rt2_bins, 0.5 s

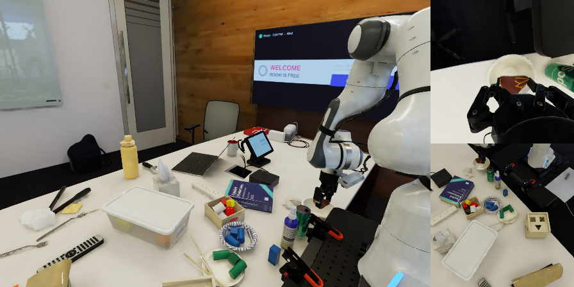R 235 -386 82, -1 0 -100, 27 96 0, 77. Camera 92 549 642, 61 -72 -34, -76 -65 3

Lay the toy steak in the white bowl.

0 128 127 106 128 128 128 147
